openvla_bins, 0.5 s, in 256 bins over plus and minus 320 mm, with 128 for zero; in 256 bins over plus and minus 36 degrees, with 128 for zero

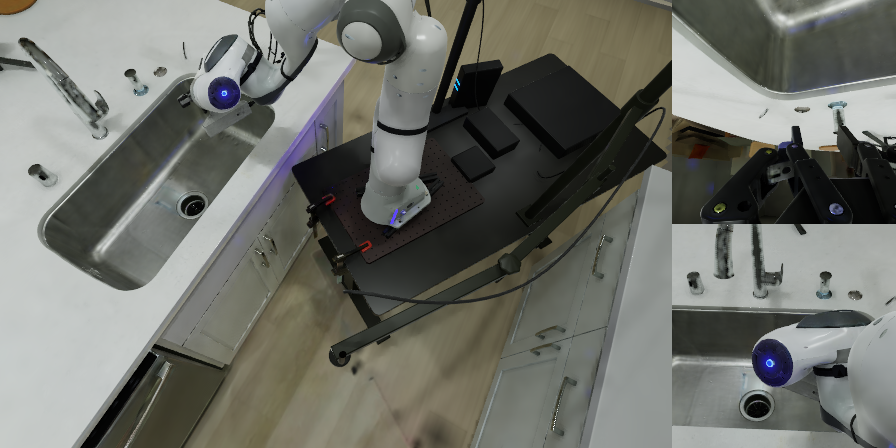R -406 -386 1126, -47 -30 83, -79 57 -24, 38. Camera 1230, 0 -43 -90

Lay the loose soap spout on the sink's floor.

109 88 157 118 176 147 112
